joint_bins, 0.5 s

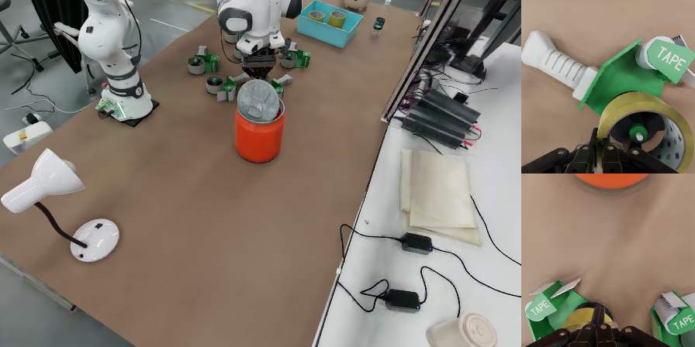R joints 27 7 7 -135 3 146 88, 424 -223 126, 2 5 -100, -83 -55 -5, 0. L joints -44 51 -19 -75 18 122 -76, 400 -97 73, 1 0 -100, 18 -98 0, 8. Camera 850 -1141 863, -22 54 -81, 89 45 6

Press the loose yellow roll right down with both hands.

128 128 128 128 128 128 128 0 133 115 125 115 124 135 130 70
